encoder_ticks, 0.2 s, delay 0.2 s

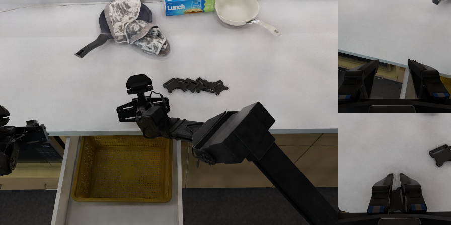R joints 49 64 -19 94 -26 -69, 497 113 26, 73 16 -66, 21 -98 0, 13. L joints 23 24 57 11 -46 -3, 370 417 123, 78 19 -59, 23 -97 0, 58. Camera -15 15 845, 50 1 -87, -1 -100 -2
2608,2774,1834,3114,1751,1259,13,2312,2322,2692,2168,1521,2017,58

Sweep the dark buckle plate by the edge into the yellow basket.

2617,2787,1855,3072,1741,1322,12,2312,2322,2692,2168,1521,2017,59
